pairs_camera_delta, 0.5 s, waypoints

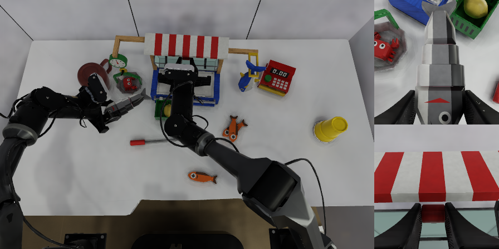R -3 -189 685, 6 -91 40, 100 6 -2, 22. L -221 -42 714, 45 0 89, 50 83 -26, 46. Camera 757, 0 -31 -95

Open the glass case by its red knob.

R: position x=+0 y=-12 z=-4 rotation rx=+1.5 ry=-0.3 rz=+0.6 grip=-6 | L: rotation rx=-0.1 ry=+0.0 rz=+0.0 grip=-11
